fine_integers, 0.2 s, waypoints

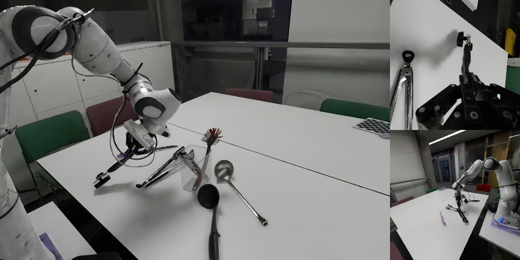R 455 171 132, -42 51 -75, -17 77 62, 10. Camera 28 -656 639, 65 64 -42, 68 -73 -6
45526,17050,13230,4319,-26117,-8623,955

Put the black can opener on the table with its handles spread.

46136,19094,10631,4491,-25241,-9422,32
